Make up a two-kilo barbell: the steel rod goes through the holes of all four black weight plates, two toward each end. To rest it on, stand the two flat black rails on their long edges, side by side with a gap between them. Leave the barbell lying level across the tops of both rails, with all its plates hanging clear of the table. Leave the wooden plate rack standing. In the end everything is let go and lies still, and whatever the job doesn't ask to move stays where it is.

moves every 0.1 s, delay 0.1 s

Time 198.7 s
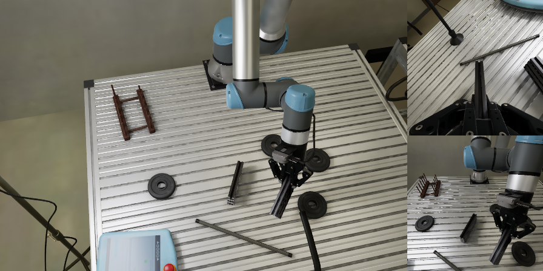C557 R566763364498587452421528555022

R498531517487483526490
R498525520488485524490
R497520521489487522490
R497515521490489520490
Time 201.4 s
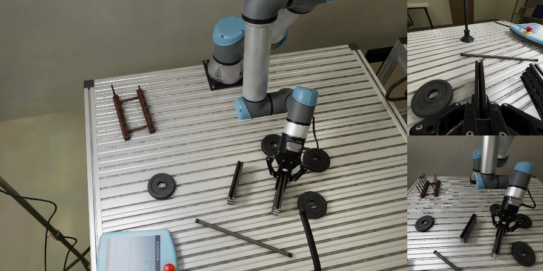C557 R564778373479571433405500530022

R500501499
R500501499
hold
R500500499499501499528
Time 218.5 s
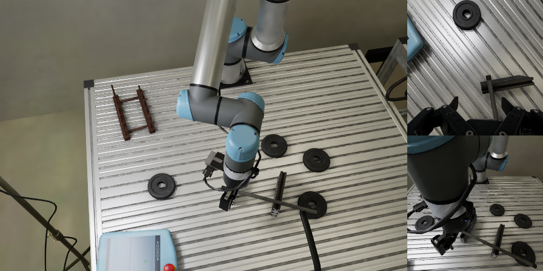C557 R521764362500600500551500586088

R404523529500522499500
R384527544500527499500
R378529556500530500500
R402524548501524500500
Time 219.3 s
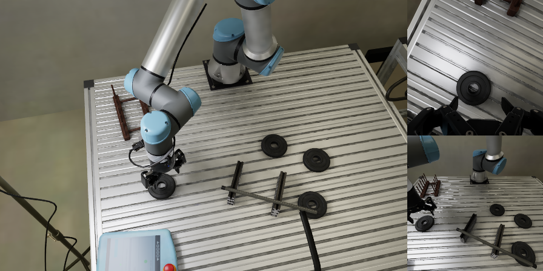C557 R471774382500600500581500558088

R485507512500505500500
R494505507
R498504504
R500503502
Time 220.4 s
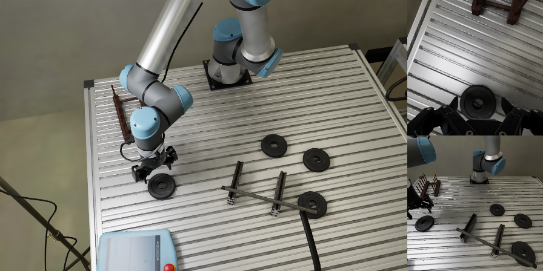C557 R465776386500600500585500553088

R499505502
R497510504
R495513506
R494517507
R493519508
R493519507
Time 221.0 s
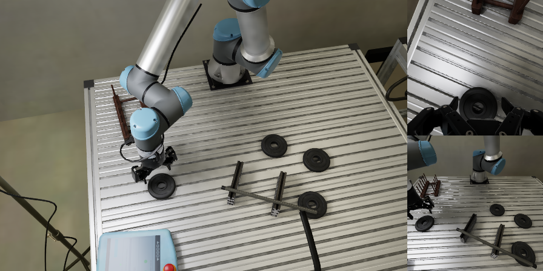C557 R465779387500600500585500553088

R494520506
R496522504
R498520502
R500518500
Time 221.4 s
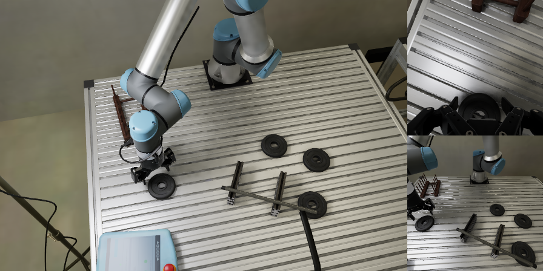C557 R463784388500600500585500553088

R501512498
R502508496
R503505496
R503502496
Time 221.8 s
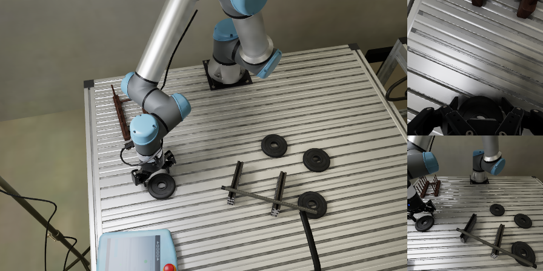C557 R463787388500600500585500553088

R502501496
R501500496
R501499497
R500499498
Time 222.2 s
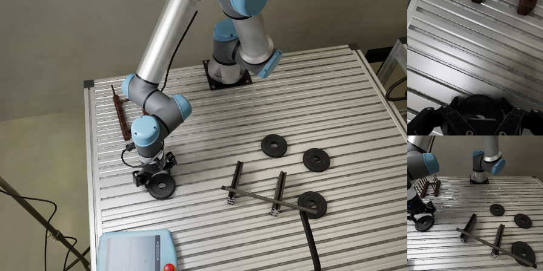C557 R464788388500600500585500553088

R500499498500500500488
R500499499500500500488
R500499499500500500488
hold
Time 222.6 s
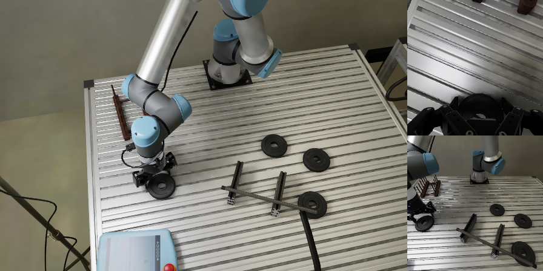C557 R464788387500600500585500553086

R500500500500500500491
R500500500500500500491
R500500500500500500491
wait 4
R500496500
R500491500
R500480500
R499468500
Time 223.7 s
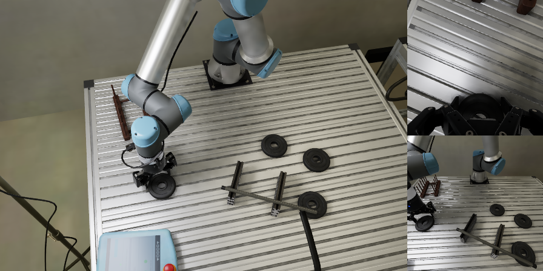C557 R464787387500600500585500553085

R504460498504505496490
R510456498509511493490
R517454496514517489490
R524453495517520487490
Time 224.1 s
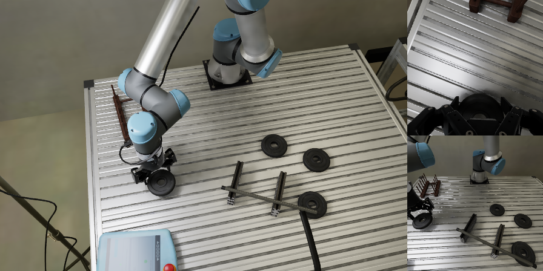C557 R465780387503600503586496550085

R530452494519522486490
R535452493520523486490
R529464495516518489490
R520475496511512493490
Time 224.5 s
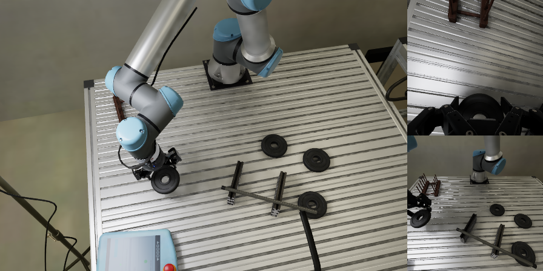C557 R472768385516597516592479532085

R512486498506507496490
R506493499503503498490
R503497499
R501498500
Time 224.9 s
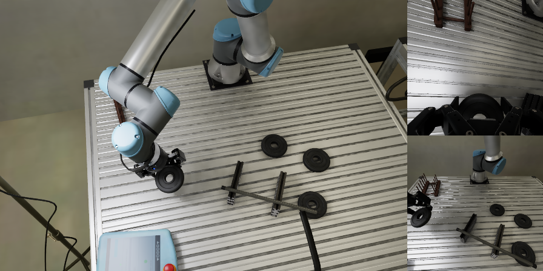C557 R475764385522595521593473523085

hold
hold
hold
hold
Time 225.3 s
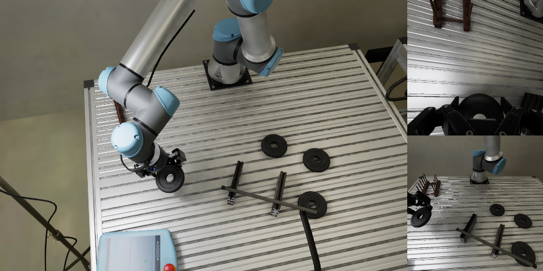C557 R476763384523595522593472523085

R504503501501502498490
R515508505503508493490
R532515510508517485490
R551519516515528476490
R570519520523540467490
R583513518531550460490
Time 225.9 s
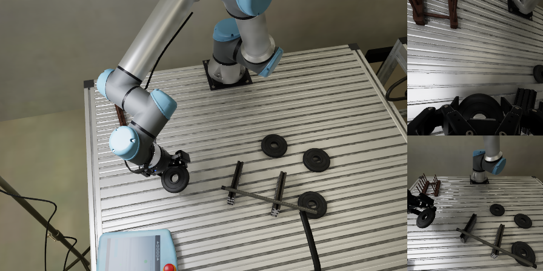C557 R482766386536590523592461510085

R589502512540558455490
R586490502549564452490
R576479489557566451490
R559472475563565450490
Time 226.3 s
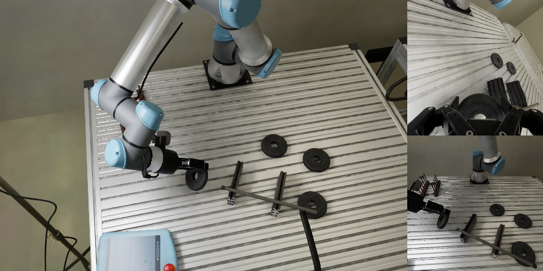C557 R503768389575563520564437457085

R540470464565562451490
R522473457565556454490
R506480456560548458490
R497487460551539465490
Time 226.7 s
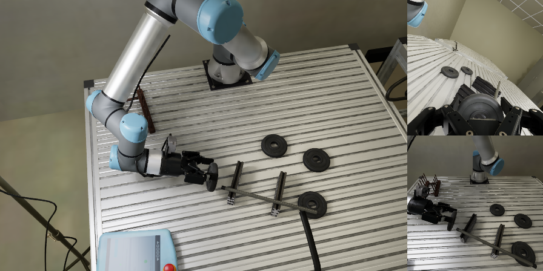C557 R515761382598521495504458409085

R493493469539528473490
R493497480525518482490
R495499489515510490490
R497500495508505495490
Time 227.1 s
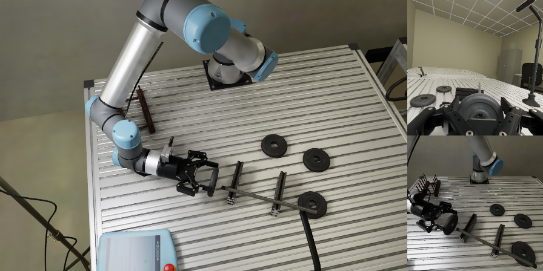C557 R514758374596502472473494404085

R499500498504502497490
hold
hold
hold
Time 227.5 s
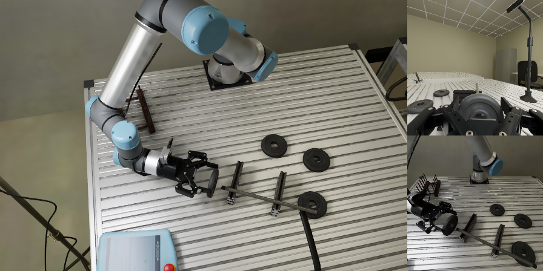C557 R514758373595500470470500405085

hold
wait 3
R503504499
R507507498
R511509496
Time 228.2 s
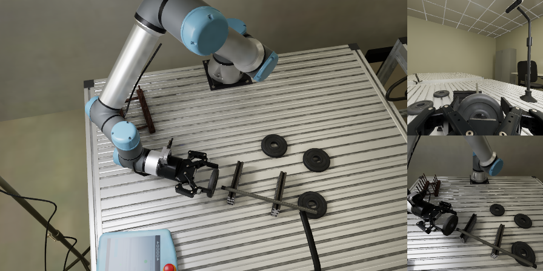C557 R514759373595500469469500405085

R515510495500499499490
R518508495
R519506495
R520503495
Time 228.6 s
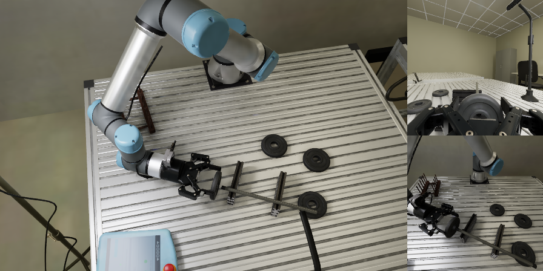C557 R517761372595499470470500405085

R520502495
R518501496
R516500496
R513500497
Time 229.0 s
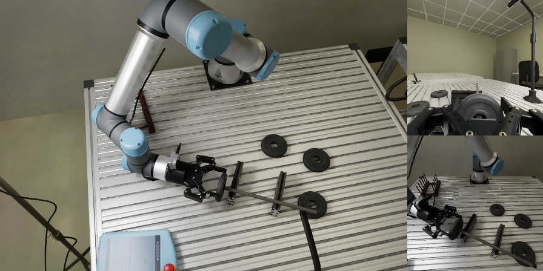C557 R521761370595499470470500405085

R510499498
R507497499
R505495499
R503493500
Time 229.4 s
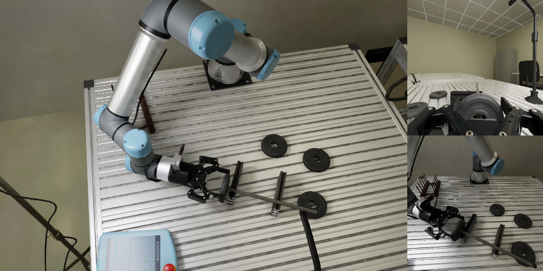C557 R523761370595499470470501405085

R503492500
R502492500
R502492500
R502492500
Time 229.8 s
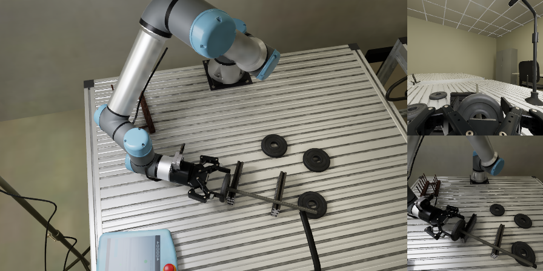C557 R523760369595499470470501405085

R502492500
R501494499
R500495497
R499497495500498501490
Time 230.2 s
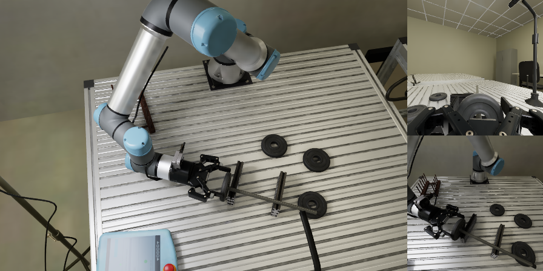C557 R523759369595499470470501405085

R498497492499496501490
R498498490500495500490
R497500488500494500490
R497500486500493500490
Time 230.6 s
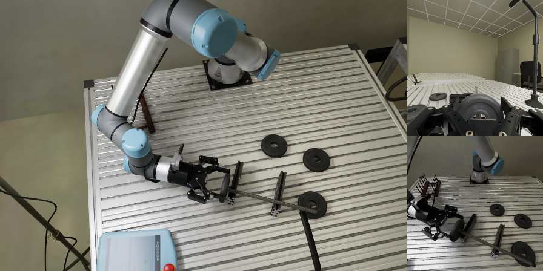C557 R523758368596499472472500404085

R497500485500493500490
R498500488500494500490
R499500488500495500490
R500500488500495500490
